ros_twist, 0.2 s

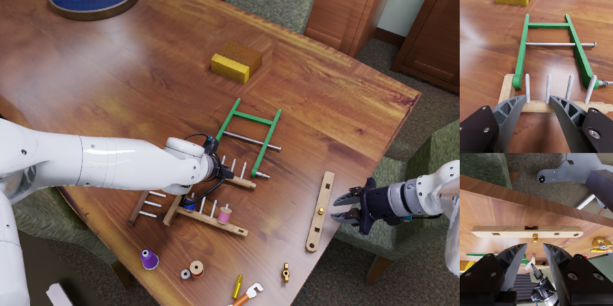R 512 -141 59, 4 64 -77, -100 6 0, 27. L 557 199 35, 57 -4 -82, -6 -100 0, 36. Camera 84 6 804, 56 18 -81, 30 -95 0

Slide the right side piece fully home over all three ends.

right_twist: {linear: {x: 0.008, y: 0.089, z: -0.105}, angular: {x: 0.03, y: -0.02, z: -0.04}}
right_gripper: {position: 0.028}
left_twist: {linear: {x: 0.000, y: 0.000, z: 0.000}, angular: {x: 0.00, y: 0.00, z: 0.00}}
left_gripper: {position: 0.000}
